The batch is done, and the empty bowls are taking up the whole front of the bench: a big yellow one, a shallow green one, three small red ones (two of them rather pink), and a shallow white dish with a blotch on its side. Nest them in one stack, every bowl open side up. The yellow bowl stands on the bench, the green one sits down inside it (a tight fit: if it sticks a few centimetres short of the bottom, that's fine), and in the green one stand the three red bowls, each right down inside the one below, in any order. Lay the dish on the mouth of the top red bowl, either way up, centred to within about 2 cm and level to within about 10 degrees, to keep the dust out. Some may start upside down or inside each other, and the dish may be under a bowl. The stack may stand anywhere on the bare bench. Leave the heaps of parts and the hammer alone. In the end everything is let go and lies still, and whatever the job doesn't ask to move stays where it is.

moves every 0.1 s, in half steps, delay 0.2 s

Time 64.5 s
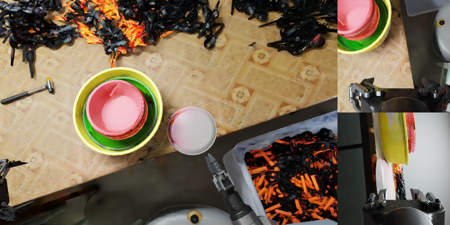C575 R516703266453505588505401509050e608631221 L395667245519595524517521404102e371569141

R514528497507504495500
R508518499506502497500
R504512500506500497500
R502510500506500497500e513518465
R502510500e518520455
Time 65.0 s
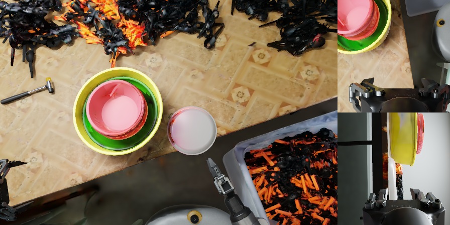C575 R517710264452502588501400503050e608638214 L395667245519595524517521404102e371569141

R512512501
R508508503502500498500
R504506502
R504504500e508510477
Re508510477
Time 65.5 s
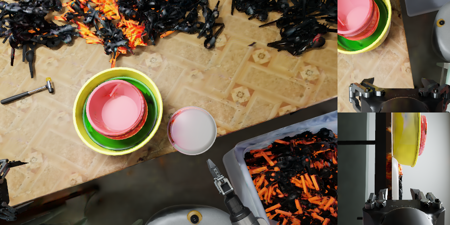C575 R518712264452501588499400501050e610641209 L395667245519595524517521404102e371569141

R508500503
R502498504
R502498504
R502498502
hold
